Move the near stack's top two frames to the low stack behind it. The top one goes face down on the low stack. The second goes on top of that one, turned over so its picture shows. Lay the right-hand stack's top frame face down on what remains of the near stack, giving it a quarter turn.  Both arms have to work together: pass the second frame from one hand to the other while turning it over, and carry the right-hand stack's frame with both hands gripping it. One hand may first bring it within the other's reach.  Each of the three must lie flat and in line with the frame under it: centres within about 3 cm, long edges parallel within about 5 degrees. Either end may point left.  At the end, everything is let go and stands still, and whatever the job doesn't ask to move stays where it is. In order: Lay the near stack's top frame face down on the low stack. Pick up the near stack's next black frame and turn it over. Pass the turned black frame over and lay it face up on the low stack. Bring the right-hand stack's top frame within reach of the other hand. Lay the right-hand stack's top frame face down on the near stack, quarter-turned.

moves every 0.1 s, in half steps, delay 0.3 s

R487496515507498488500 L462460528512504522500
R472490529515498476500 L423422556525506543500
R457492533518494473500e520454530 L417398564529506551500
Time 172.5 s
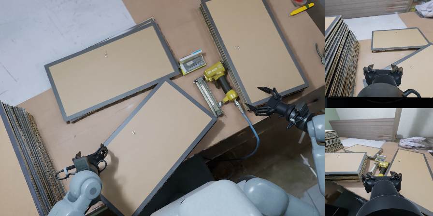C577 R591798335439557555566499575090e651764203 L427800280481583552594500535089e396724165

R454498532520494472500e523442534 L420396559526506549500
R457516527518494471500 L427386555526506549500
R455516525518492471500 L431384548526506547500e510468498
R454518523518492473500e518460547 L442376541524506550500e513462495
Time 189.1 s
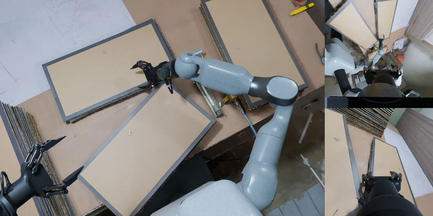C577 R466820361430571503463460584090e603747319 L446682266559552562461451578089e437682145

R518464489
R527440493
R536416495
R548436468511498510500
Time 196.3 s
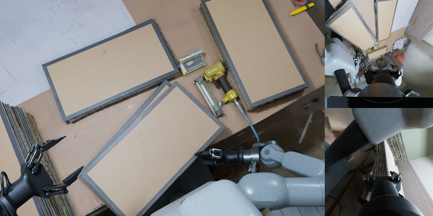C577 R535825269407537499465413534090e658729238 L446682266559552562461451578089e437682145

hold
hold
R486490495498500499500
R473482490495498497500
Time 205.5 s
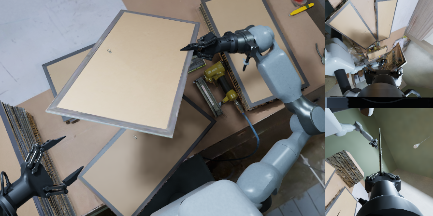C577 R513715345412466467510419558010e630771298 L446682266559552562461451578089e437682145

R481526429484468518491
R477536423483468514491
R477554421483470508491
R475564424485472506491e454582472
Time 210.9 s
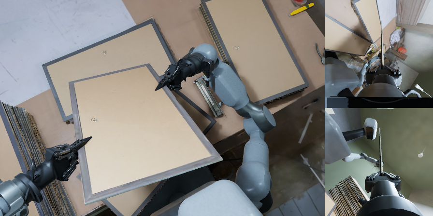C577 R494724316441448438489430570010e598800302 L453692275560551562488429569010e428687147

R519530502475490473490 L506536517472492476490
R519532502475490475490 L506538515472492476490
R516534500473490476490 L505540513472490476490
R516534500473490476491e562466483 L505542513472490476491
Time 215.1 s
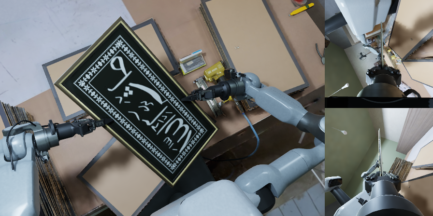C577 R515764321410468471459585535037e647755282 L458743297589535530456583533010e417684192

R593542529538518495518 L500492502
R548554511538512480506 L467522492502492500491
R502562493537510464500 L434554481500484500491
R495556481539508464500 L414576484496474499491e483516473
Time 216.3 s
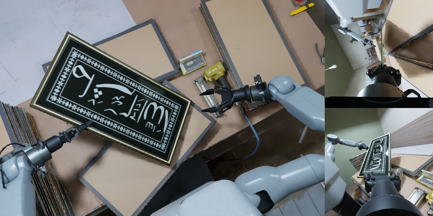C577 R538792325405530491501532595080e645710269 L435765301573533560454588507010e413688188

R587528487539508466500e480442410 L506530550490470484490
R590518488542506469500 L509530553491470482491
R591516486541506467500 L511530555491472482490
R597514483539508466500e488476384 L505538556491472480490
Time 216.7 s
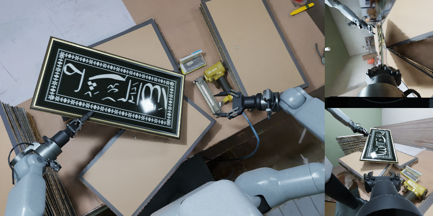C577 R553800324415552510511499599080e640695256 L434772312560532573465593489010e416685197

R598510478539506466500e501500368 L500542558491472480490
R597504483541506467500 L493550557491472480490
R600506480541506467500 L489552558493472481490
R602516477539508466500e493534370 L486554559493472481490
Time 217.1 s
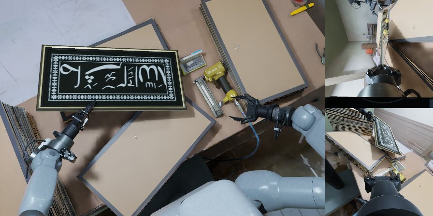C577 R574804323432565535510461592080e636688233 L434781326545529585485596475010e417688208

R600522480539510466500e499554370 L484552560491472482490
R587526493540508470500 L487558567491472482490
R581540501540508470500 L489564575494474483490
R564560517540506470500 L497548548498486492490
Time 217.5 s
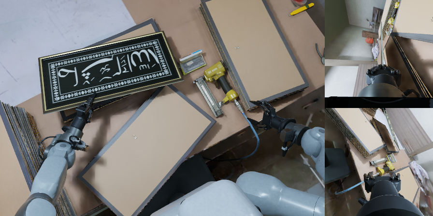C577 R594806320451565558499433574080e637694211 L431793337529530591506594467010e415695220

R547576532538506470500 L502526518
R517556519519502485500 L499512506
R493528498e514534497 L499512504
R501512494e500512492 L500508502
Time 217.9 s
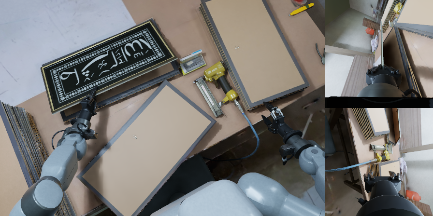C577 R610816325470552580482415549080e641708200 L429804346520531593517592465010e415703229

R504510493 L500506500
R506510492 L500504498
R506512492 L500504498
R506512492 L500504500
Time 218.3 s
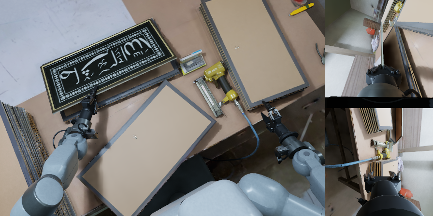C577 R608818326469550581483414547080e645716200 L429804347520530593517593466010e414704230

R506510492 L500504500
R504512491 L500504498
R504512491 L500504498
R506510492
R504510493 L500504498
R504510493
R506510492
R506510492
R503514495 L502512493489502497540
R502518500495500497500 L507520488480502493540
R500520502493500498500 L507514486480500493540
R499518504493500498500 L509510486482500492540
R499518504495500497500 L509512486482500492539
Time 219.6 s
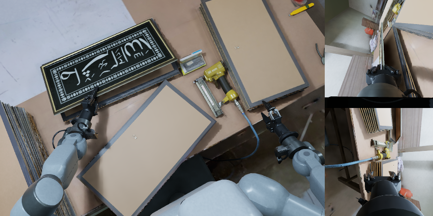C577 R608818327470551581482414548080e645716200 L430808345522538590519589458037e415703230

R499518504495498497500 L507514488482500492526
R499520504493498498500 L503514497484500494511
R501518504493500498500 L499516504484500494500
R499516504 L500522508484500492500
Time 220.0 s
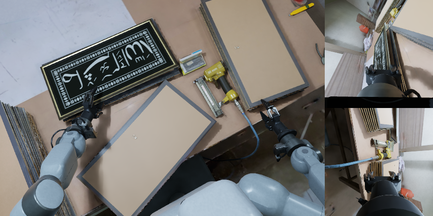C577 R607820328470552580482415549080e647718202 L432812341525548584524581447083e416701229

R499518504 L502528508484500492500
R499518504495498497500 L503534497482500492500
R500520502493500498500 L504532493482500492500
R501518504493500498500 L507504486489500497500
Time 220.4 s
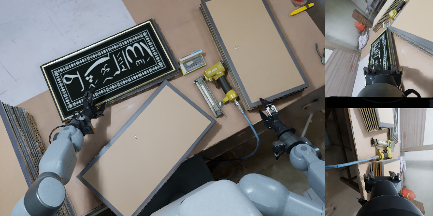C577 R607821330470553579482415550080e648719205 L432817341528557578529572437089e417701230

R499518504495498497500 L509478479
R500522502 L512466474
R503528495 L511470470
R502530493 L513440470
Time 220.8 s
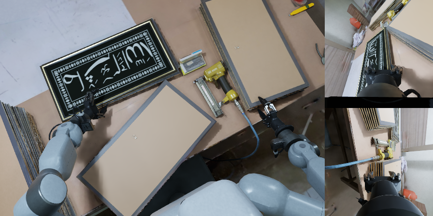C577 R606823332470555578481416552080e650720208 L434819339530563572532564430089e418700230

R504530493 L513412468
R502528493 L512394472
R502526493 L513398470
R502520493 L508440482
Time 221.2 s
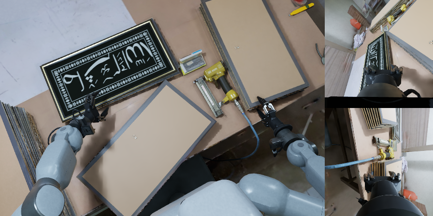C577 R606827333470555578481416552080e652722210 L437806333530563571532564430089e420692222

R504518491493500498500 L502482493
R506518490493500498500 L501506494
R505518488495500497500 L497504497
R505518488495500497500
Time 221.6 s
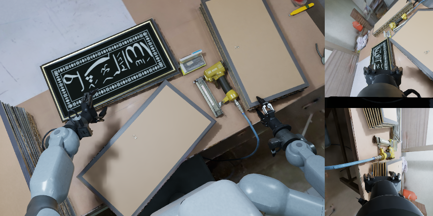C577 R606828333470554578481416551081e652723211 L439793330530563572531565430089e423683212

R505518488493500498500
R505518488493500498500
R505518488493500498500
R505518488493500498500
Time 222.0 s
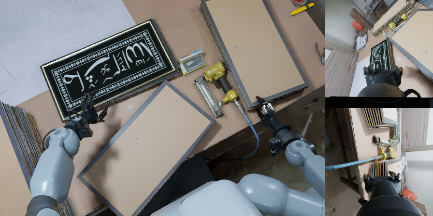C577 R606828334470554579481416551081e652723211 L439793330530563571531564430089e423683212

R505518488495500497500
R505518488495500497500
R505518488493500498500
R505518488493500498500
R505518488493500498500
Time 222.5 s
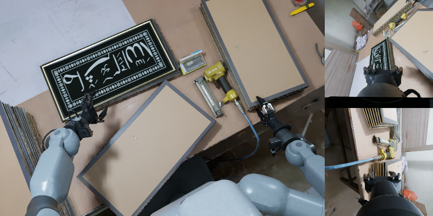C577 R606828334470554579481416551081e652723211 L439794330530563571532564430089e423683212

R505520488493500498500
R505524488495500497500
R506526484495500497500
R509530479493500498500
R512530474491500498500
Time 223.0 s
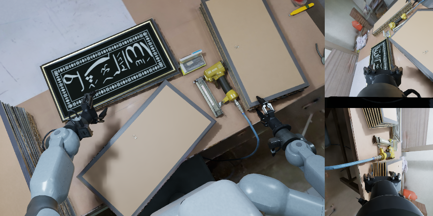C577 R606828334470554579481416551082e652724211 L438794330530563571532564430089e423683212

R515532470491500498500
R521532460491500496500
R526530455491500496500
R531530451489502497500
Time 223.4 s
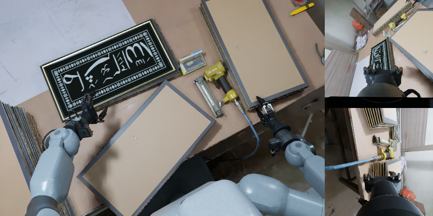C577 R606828333470553579482415549082e652724211 L438794330530563571532564430089e423683212

R533530451489502497500
R535530450490502494500
R535530450490502494500
R535530450489502497500
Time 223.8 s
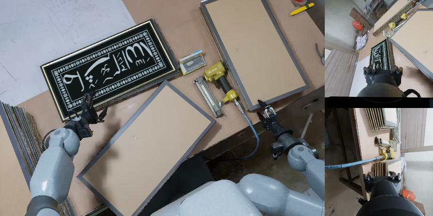C577 R608828328469552579482415549082e651721208 L438794330530563571532564430089e423683212

R535530450489502497500
R535528450490504494500
R535528450490504494500
R533528449491502496500
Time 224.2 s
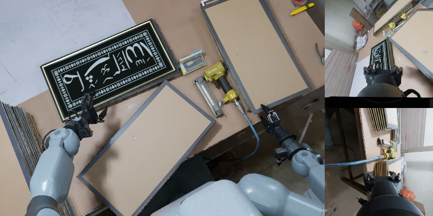C577 R610828324468552579482415549083e649719205 L438794330530563571532564430089e423683212

R533528451491502496500
R530522456489502497500
R527516460489502497500
R525504467490502494500
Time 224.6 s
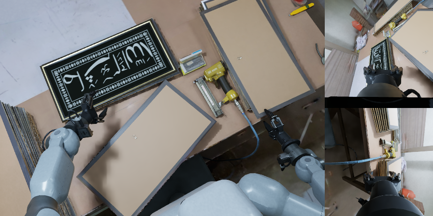C577 R614828318469552579481415549083e646716202 L438794330530563571532564430089e423683212

R522494472493502496500
R514496482495500497500
R508502490
R504508491
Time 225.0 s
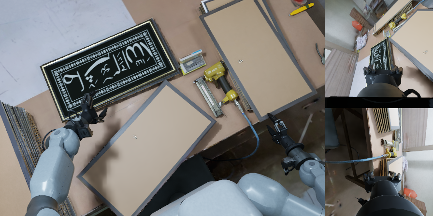C577 R617827313470555578481417552081e643712200 L438794330530563571532564430089e423683212

R504508491
R504508491
R504508491
R504508491
R504508491
R502508493
R501506496
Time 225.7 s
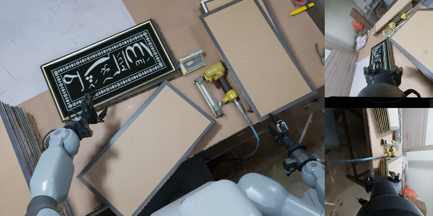C577 R618826313470555578481417552081e642711199 L438794330530563571532564430089e423683212

R501504498
R501504498
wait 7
R502484500511508502460
R502468500524514505460
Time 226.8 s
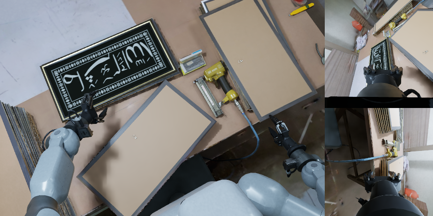C577 R618827312470557577480418553081e642711198 L438794330530563571532564430089e423683212

R495468503529518507465
R492476508528518506484
R481482513529516507494
R478488518529516509500
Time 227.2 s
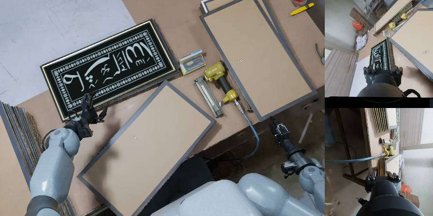C577 R619823312476546586485411543041e641716192 L438794330530563571532564430089e423683212

R472494521529516509500
R471496524531518507500
R471498526531518507500
R470498528529516509500
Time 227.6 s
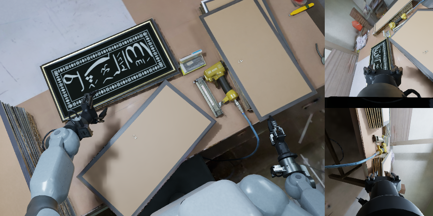C577 R616820315484529594492404528035e640729185 L438794330530563571532564430089e423683212

R468500537527514510500
R463500544525514508500
R476496528515508504500
R490496511507502502500
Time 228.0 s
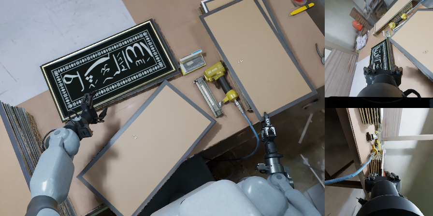C577 R609820321496506600498400506035e639754182 L438794330530563571532564430089e423683212

hold
hold
hold
hold
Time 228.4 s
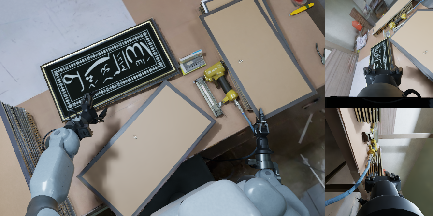C577 R606820324499500600500400500035e638766182 L438794330530563571532564430089e423683212

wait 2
R500500500500500500465
R500500502500500500465
R500500502500500500478
R501502504498500500491
R499502502498500500491
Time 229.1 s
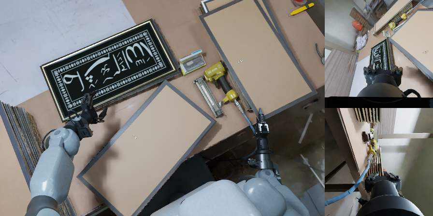C577 R606820324499499600500400499010e638766182 L438794330530563571532564430089e423683212

R500502502500500500491
hold
hold
hold
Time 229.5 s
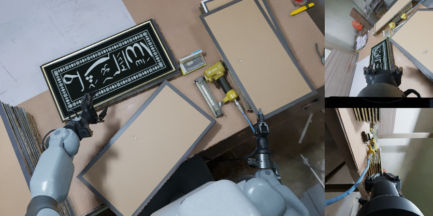C577 R606820324499499600500400499010e638766182 L438794330530563571532564430089e423683212

hold
R500490500504500501491 L516498506506506499471
R500476500508500500491 L531494511512512499471
R500450500508500500491 L542496512514516499480
R499424502506500501491 L546496509514516499495
R489432488509492496491 L546498509514516497500
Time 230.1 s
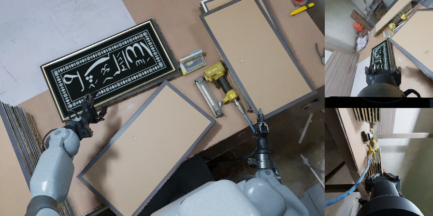C577 R607820324499498600500400498010e638766182 L440793331532561573530566431073e422684213

R482454469513484493491e513450503 L546496509514516497500
R487470456511480493491e514442505 L543496508516516498500
R493474452509480494491 L543494508516516498500
R497470455509478496491 L545496506514516497500
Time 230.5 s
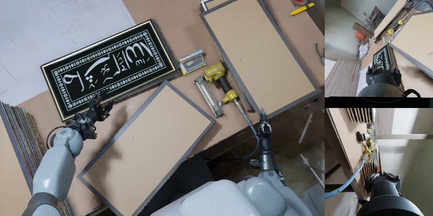C577 R606812321495495600498400495010e638758181 L449791333542552575522574436061e420687215

R505468462507478496491 L545494506514516499500e477528506
R510466465505480497491 L543494506514516499500e474530504
R512462464503480497491 L543492506516514498500
R516454471501480498491 L543494506516514498500
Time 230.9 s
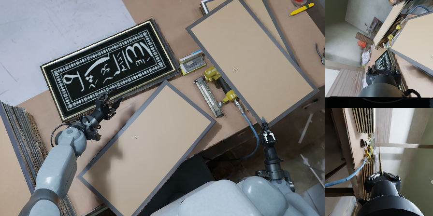C577 R606810312482493598497400493010e639748181 L457790334550544575516580442061e418691217

R515450478501478498491 L544496504514516497500
R515444486501478496491 L542496502514516497500
R515442492499480496491 L540494503516514498500e480534511
R515442501497480497491 L542496502514514499500e480536509
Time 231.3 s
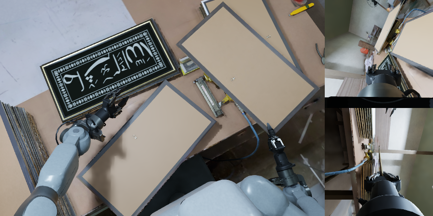C577 R609806305468495595496400494010e640735184 L465788336558535573510586451061e414696219

R515438504498480499491 L542496502514516499500
R512438514500480498491 L542494502516516498500
R511438520500480498491 L539498501516514496500
R507442527500480500491 L541500498514516497500
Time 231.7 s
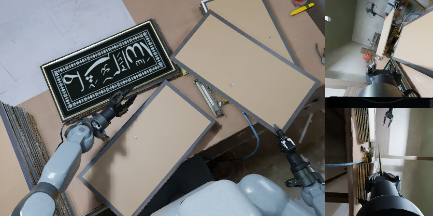C577 R613798303455501589494400498010e641721189 L473787336566527570505591459061e411702221

R502444534502480500491e508478531 L541500498514516499500
R498450544502478500491e515490537 L539498499516514498500
R497454548502478501491 L538500497516514498500
R494464551503478505491 L538500497514516499500
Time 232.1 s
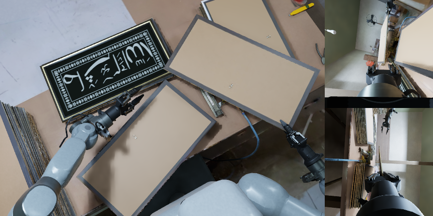C577 R616788307441505581492400501010e642712198 L482786336575518564502596471061e410708226

R492472553506480507491 L536500497514516499500
R494484551506480509491 L536500495514516499500e497534521
R495488548505480513491e539532577 L536502495514514497500
R495492540506484515491e534532572 L534500496516514496500
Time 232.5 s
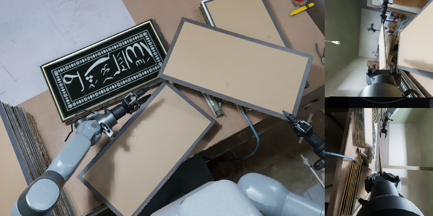C577 R617785315430507571492400501010e647713207 L489786335582510557500598482061e410714231

R495498532505486513491 L534504494516516498500
R497500521503490512491 L534504496514516499500
R498492517504494509491 L534504496514514499500
R497484511504496507491 L520502497508508498500
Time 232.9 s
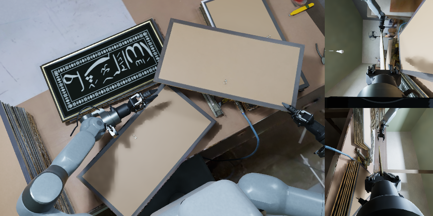C577 R617786321423502563497400500010e652718218 L495786333587504549500600492061e410720235

R496482507504498507491 L506500501
R495480505506500507491
R495478505506500507491
R495480505503500505491
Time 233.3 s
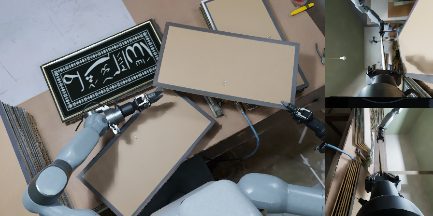C577 R618788323420501560499400500010e655722223 L500787333590500543500600500061e411724238

R495480505503500505491
R495480505503500505491
R495480505503500505491
R495480505505500505491
R495480505505500505491
R495480505503500505491
R495480505503500505491
R495480505503500505491
R495480505505500505491 L526510506500500500484
R495480505505500505491 L552518512498498500484
R495480505503500505491 L566516519498498500489
